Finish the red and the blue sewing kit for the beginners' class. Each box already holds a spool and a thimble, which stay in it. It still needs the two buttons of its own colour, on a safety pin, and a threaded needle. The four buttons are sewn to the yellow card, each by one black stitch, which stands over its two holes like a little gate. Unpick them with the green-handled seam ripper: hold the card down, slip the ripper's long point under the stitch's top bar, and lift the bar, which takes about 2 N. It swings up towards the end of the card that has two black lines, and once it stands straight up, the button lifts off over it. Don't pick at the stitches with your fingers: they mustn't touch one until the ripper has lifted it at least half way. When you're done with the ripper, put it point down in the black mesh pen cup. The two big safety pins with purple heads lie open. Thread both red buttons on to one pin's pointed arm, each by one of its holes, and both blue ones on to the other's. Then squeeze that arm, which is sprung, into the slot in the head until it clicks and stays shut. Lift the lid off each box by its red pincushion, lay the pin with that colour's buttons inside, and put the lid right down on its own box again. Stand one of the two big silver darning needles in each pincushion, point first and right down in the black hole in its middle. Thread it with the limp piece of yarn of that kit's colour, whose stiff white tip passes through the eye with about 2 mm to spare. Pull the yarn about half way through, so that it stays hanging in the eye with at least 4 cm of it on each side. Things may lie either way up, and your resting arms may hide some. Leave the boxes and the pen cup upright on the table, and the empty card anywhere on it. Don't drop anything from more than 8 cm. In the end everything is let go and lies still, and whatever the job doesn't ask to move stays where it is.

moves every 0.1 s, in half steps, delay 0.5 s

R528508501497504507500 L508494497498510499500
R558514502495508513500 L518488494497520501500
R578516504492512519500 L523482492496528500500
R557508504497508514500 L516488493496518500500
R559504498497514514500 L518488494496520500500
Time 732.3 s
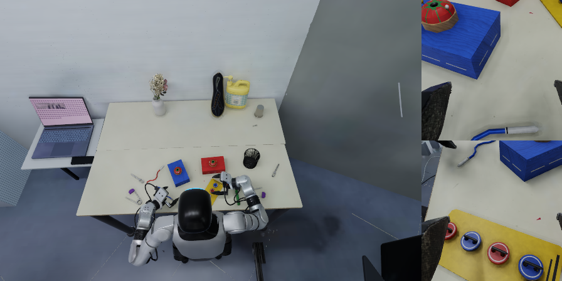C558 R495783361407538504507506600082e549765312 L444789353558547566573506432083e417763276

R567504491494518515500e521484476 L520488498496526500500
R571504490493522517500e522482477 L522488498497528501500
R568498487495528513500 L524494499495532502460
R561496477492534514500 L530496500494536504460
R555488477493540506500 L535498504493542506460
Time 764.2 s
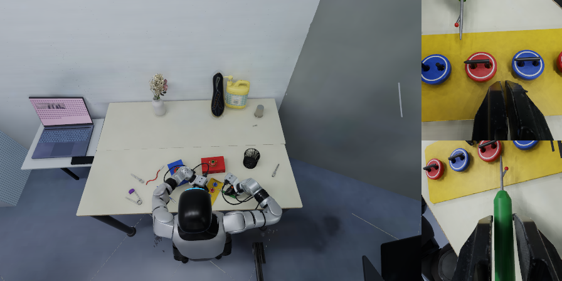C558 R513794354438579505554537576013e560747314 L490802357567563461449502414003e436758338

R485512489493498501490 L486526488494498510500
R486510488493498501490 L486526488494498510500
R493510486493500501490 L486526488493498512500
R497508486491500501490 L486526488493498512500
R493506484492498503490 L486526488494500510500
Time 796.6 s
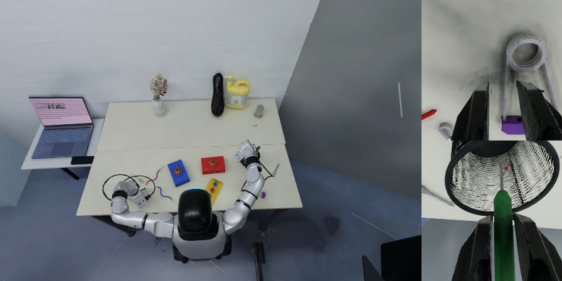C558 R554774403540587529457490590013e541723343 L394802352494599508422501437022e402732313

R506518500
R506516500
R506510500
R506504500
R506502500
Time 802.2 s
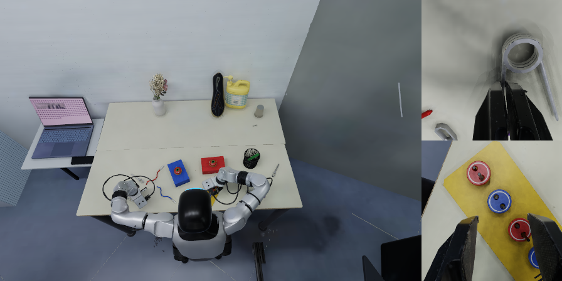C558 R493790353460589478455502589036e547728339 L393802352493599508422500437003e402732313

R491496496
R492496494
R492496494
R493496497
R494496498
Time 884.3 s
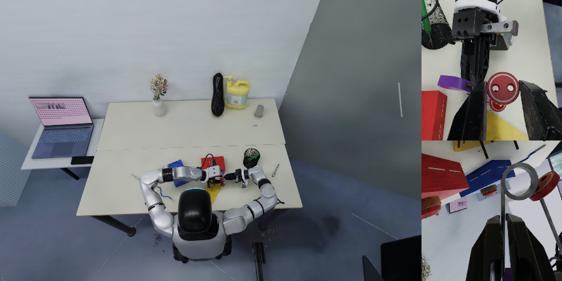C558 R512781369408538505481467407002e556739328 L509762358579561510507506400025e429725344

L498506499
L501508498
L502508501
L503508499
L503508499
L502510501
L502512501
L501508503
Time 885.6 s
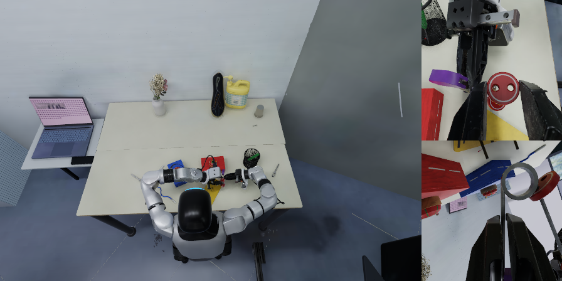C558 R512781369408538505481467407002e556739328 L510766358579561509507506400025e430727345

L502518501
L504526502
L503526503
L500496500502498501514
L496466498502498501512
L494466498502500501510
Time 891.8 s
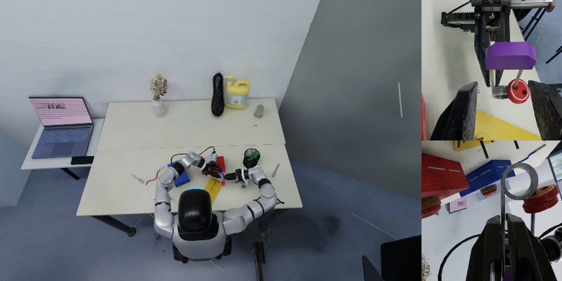C558 R512781369408538505481468407002e556739328 L508773370582548469483469406040e445737348

L484492507
L491494505
L495498502
L497498501
hold
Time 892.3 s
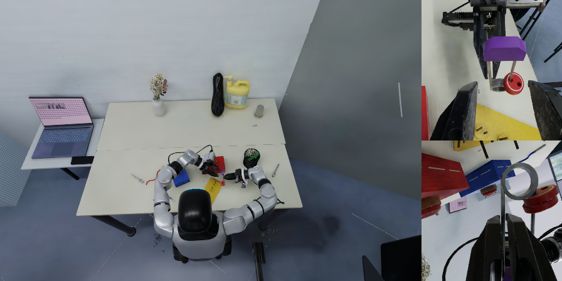C558 R512781369408538505481467407002e556739328 L505771371582548468482469407040e443736348

hold
hold
hold
hold
hold
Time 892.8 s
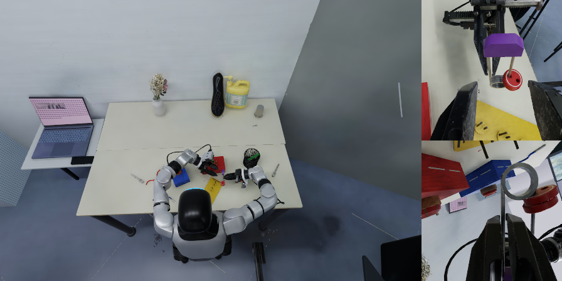C558 R512781369408538505481467407002e556739328 L504770371582548468482469407040e443736348

R527490509507500488499 L498506514504486506524
R553478519513502473499 L496512526506472511524
R549478518512502475499 L496510520505476509514
R554486520513502473499 L501510520503474508500
R563490521515500467499 L500514526505468509500
R553490519513502473499e498468504 L499510519503476508500
R554498520513502473499e495472507 L499510519503476508500
R563504521515504469499 L498516527504468510500
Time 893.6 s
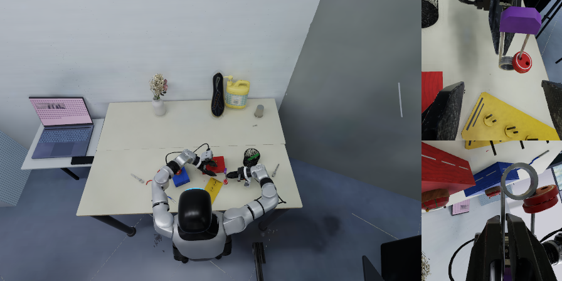C558 R517778371411545508479474406002e557735327 L502771374582553478494471405063e440735348

R584516528518506462499 L497516533506462511500
R586522529519504458499 L495518534506460511500
R560516522514502471499 L496514520503474508500
R556522521514502471499 L496512520503474508500
R558528522514502471499 L495514524505472509500
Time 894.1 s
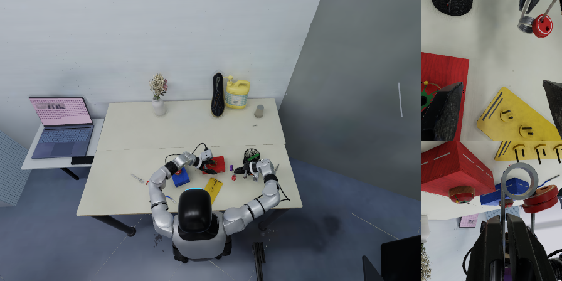C558 R526776374420559512476487404002e557729328 L501774379581559495513475404064e437734347

R556524521513502473499 L498512521504476506500
R535512514509502482499 L498514521504472506500
R519504506504502491499 L498516527505466509500
R509502504 L497518529504464510500
R506498502 L498516525504468510500
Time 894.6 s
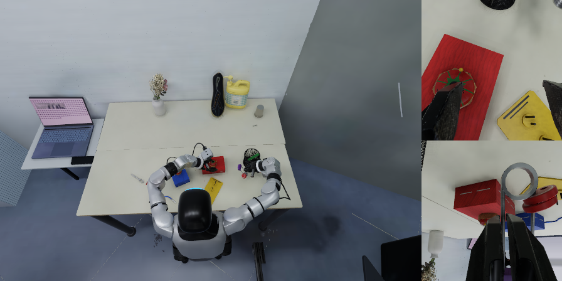C558 R542780379438575521473504404002e556729329 L500777386572566520540484410064e436734347

R507498505 L495514522503474508500
R506498502e494490508 L497510514502484505500e509520499
R504498502e492490510 L498508510501486503500e509520499
R504500502 L498506514505484504500
R505506498 L498506516504482506500
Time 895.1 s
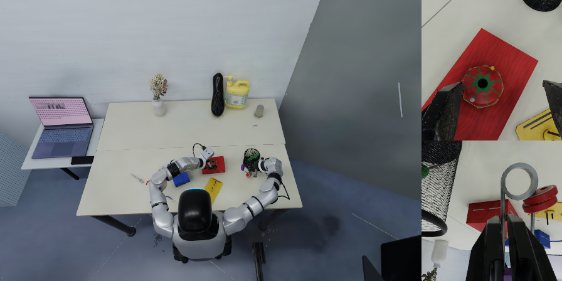C558 R547782381445580524473511404002e555730331 L499780392560570539561492421064e437736347

L498510514504484506500
R498496504 L497510512502484505500
R498494504 L500508506502490501500
R499496502 L501504503
L503502499
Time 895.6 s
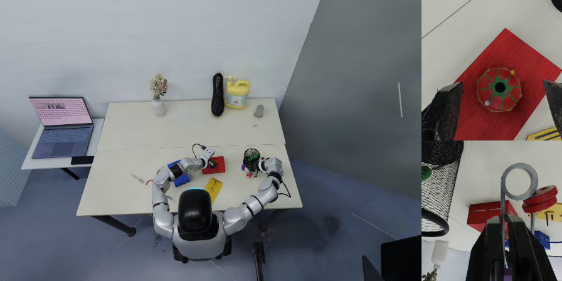C558 R547782381445580524473511404002e554729332 L498782396550571549572497431064e440738347

L505502498
L505502498
L505502498
L503500497
L503500499
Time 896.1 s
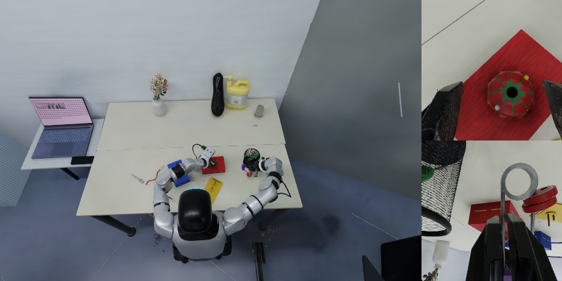C558 R548782381446580525473511404002e554729332 L497783398543572554578501437064e442739347

hold
hold
hold
L503512497500502500500
L507522494
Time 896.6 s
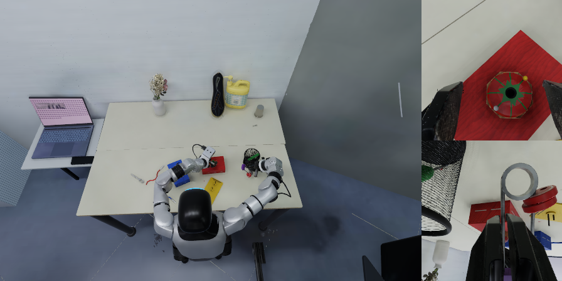C558 R548782381446580525473511404002e554728332 L497783398544572554578500437064e442740347

L506526496
L503522497501502503500
L502518501
L500518500
L497520501
L497520501
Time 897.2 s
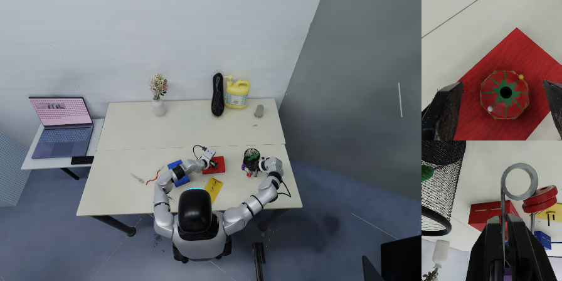C558 R547782381446580525473511404002e554728332 L498786397545572554577499437064e442741347

L500516500
L498510499
L498506499
L497504501
L498504499
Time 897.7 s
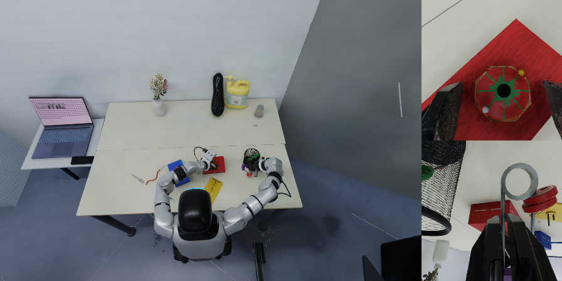C558 R547782381446580525473511404002e554728332 L499789397545572553577499436064e443743346

hold
hold
hold
L498502499499502502460
L498502499500502500460
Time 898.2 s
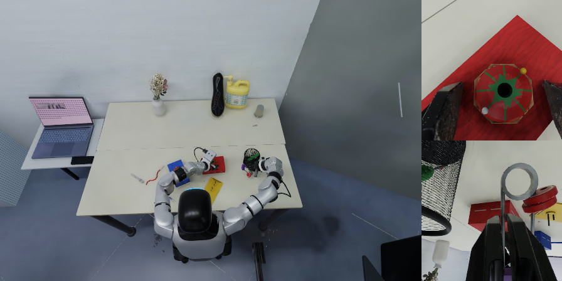C558 R547782381446580525473511404002e554728332 L499791397545572554577499436064e444744346

L498502499500500500460
L497502501500500500460
L497502501500500500460
L498502499500500500460
R475488509501502498499 L497496501
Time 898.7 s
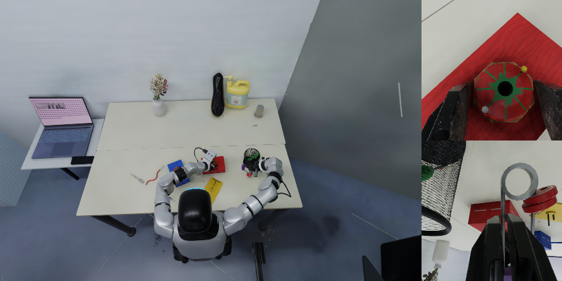C558 R547782381446580525473511404002e554728332 L499791397545572553577500436048e444744346

R449476518499504497499 L498490499
R434476518494506493499 L501486498
R459498505492506494499 L503486499
R459500509494506489499 L487470501
R452494523500508485499e472460516 L471456501
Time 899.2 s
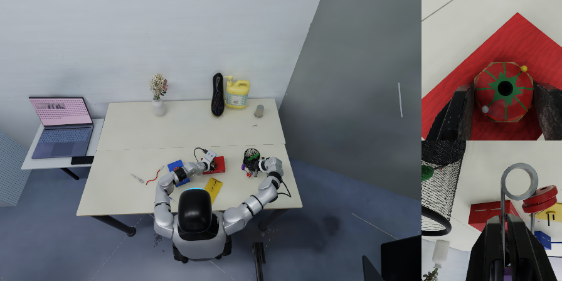C558 R547781382446580526473512405002e554728332 L499791397545572553576500435044e443744346

R438488531503506482499e462454523 L461448501
R453502526503510477499 L459454494
R464512524506510474499 L443458496
R463510526509508473499 L436462498
R469508524511506474499 L442464494500504496490
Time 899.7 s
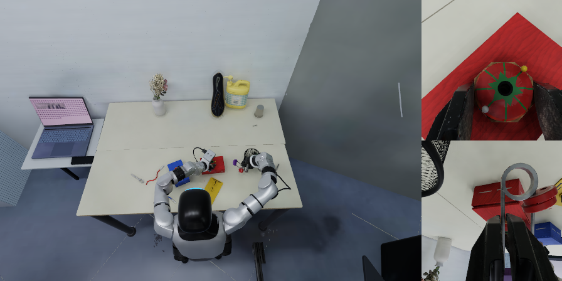C558 R537777386448581527471512405002e552720333 L497790397544572553576501436044e442743346

R474508522511504472499 L440466493500504496490
R476508521513502473499 L432466496
R477510519513502473499 L436468493
R481508516513502473499 L434468497
R479506515513502473499 L431468500
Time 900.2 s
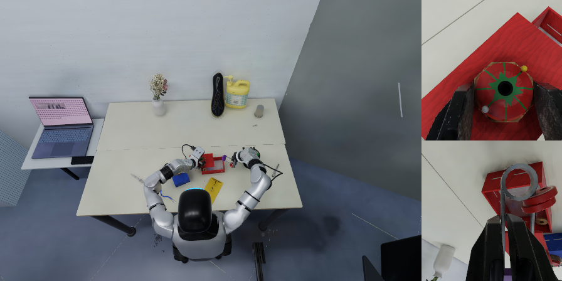C558 R523775393465587534471524408002e543712338 L481782397543572554577502437044e429737344

R475506514517502468499 L461476499e479498483
R469508513520500463499 L486482503e492504493
R468508511520500461499 L504488502
R472508510521500459499 L504486506
R476504505520500463499 L505490504
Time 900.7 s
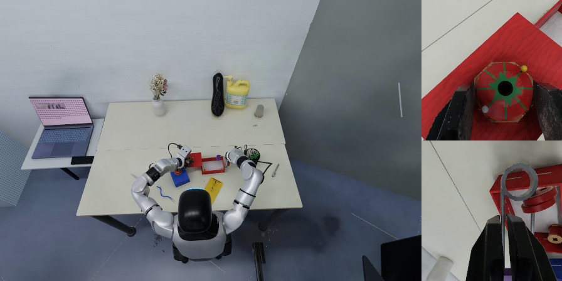C558 R518778397483589542476537410002e535710342 L465777396544573553577500436044e418733338

R475500503518500466499 L502490505
R487496505518502473499 L503492503
R495494507511502483499 L501496503
R497496507510502487499
R495496507511500485499
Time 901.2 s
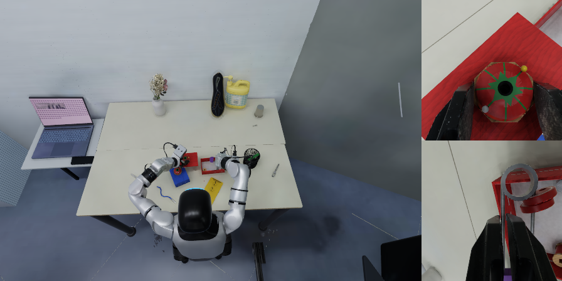C558 R509781398505585552490553416002e522710346 L461775395544573552576500435044e416733336

R491498505511500483499
R493496506511500483499
R493496506509502482499
R497494507508500486499
R505492509507502492499
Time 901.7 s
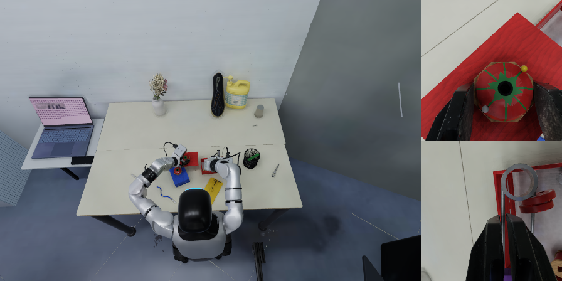C558 R505782398518579559499560420002e513713347 L462774396545572553576500435044e416733336

R509492510506502496499
R506494507
R505494509
R506494507
R504494506
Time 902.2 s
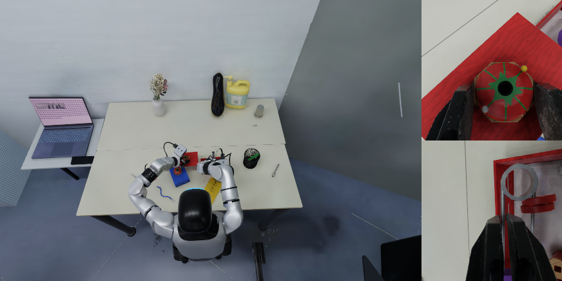C558 R502783397525574562506563422002e506715347 L462774396545572553576500435044e416733336

R504496506
R503496503
R503498503
hold
hold
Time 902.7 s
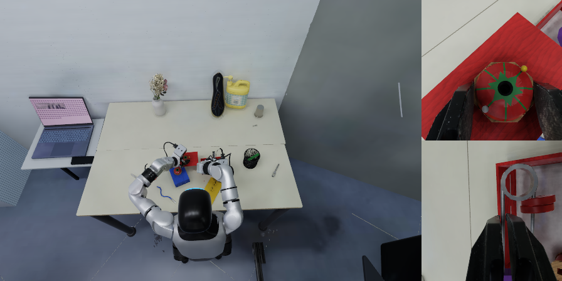C558 R502782397526573563506564423002e506716347 L462774396545572553576500435044e416733336

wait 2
R493518508500496500499
R485532515
R482528517
R489522511
R495522507
R495528502
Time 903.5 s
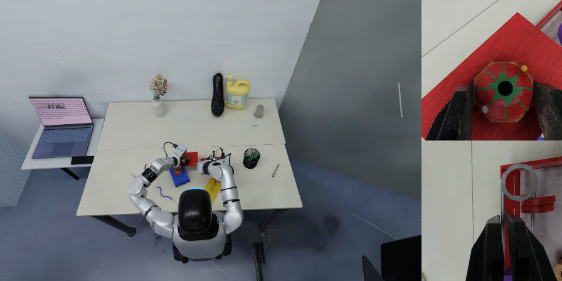C558 R502782398526572564506565424002e506716347 L462774396545572553576500435044e416733336

R496514505
R497510503
R497512503
R497516501
R497516503
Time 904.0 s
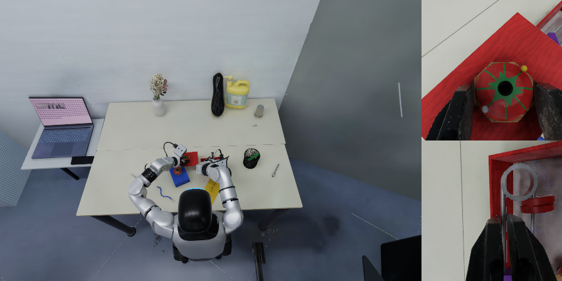C558 R501789400526573563507564423002e504722348 L462774396545572553576500435044e416733336

R497516503
R497512503
R497506503
R496502500
R496504498
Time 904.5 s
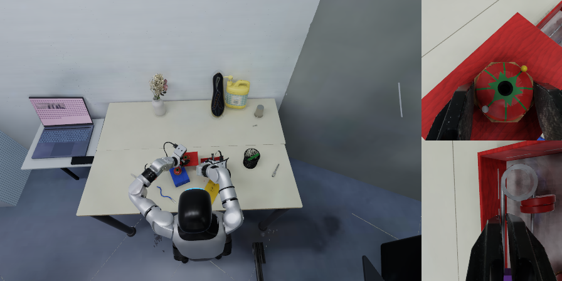C558 R501793400526573563507564423002e504726348 L462774396545572553576500435044e416733336

R496504498
R496502498
R497504497
R497504497
R497502497
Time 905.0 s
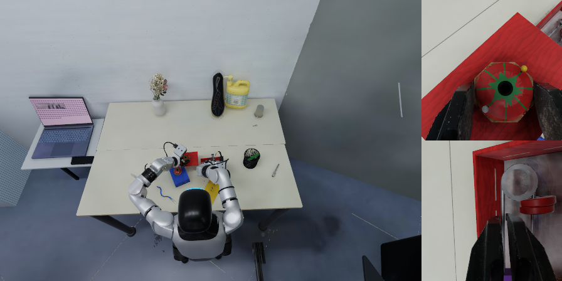C558 R501794400526572564507565424002e503727348 L462774396545572553576500435044e416733336

R497502497
R499502497
R499502497
R499502497
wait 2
R499502497500498500514
R501502498500498500513
R502498501500500500509
R505496504
R502496505
R502496505
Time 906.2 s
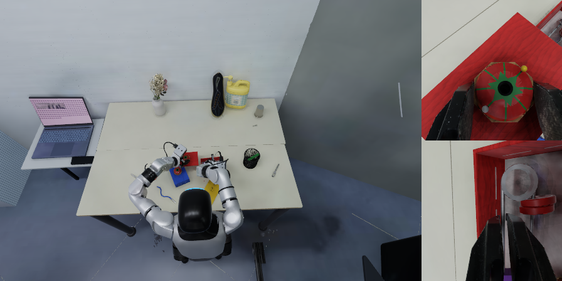C558 R500794400525572564508565424004e503727348 L462774396545572553576500435044e416733336

R502496505
R501496503
R502468501
R502438501
R500428496500498500500
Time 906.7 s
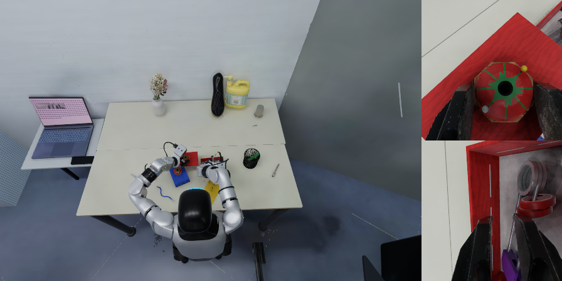C558 R500795400524573563508564423014e503727348 L462774396545572553576500435044e416733336

R499462471506490500500
R506486455514482502500
R510502439518474503500
R511500437523468507500
R509500426521464511500
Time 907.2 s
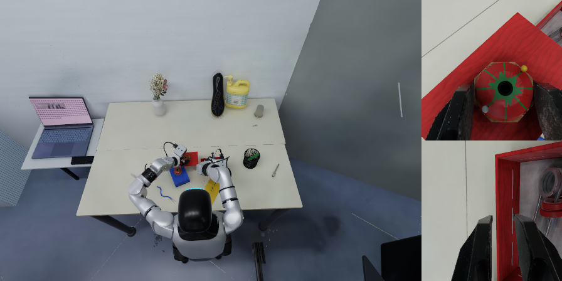C558 R501787401525571566508566425014e505722348 L462774396545572553576500435044e416733336

R509502415519462512500
R503504434510472506500e552512500
R499504433510474508500e548522500 L528508501
R501500429512474507500 L558516502
R501496425511474509500 L569520500
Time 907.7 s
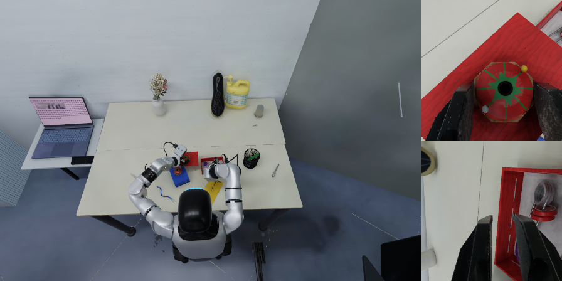C558 R505782393513561578517577438014e515715348 L462774396545572553576500435044e416733336

R501498418510474508500 L563518500
R503498413510476508500 L560518501
R504500405510474508500e595592468 L566520503
R501500434504482506500e594590461 L568522504
R488480478509486504500e559550468 L569524505
